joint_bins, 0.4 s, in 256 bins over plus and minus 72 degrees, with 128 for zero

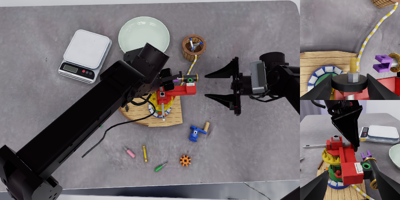R joints -3 112 79 -48 -77 -82, 386 -161 166, 8 97 -21, 100 -9 0, 58. L joints -38 119 107 -48 2 -46, 405 -19 136, 34 -34 -88, 7 -92 39, 40. Camera 148 13 748, 32 0 -95, 0 -100 0

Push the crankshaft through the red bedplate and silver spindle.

128 128 128 128 128 128 167 123 144 159 99 113 128 0
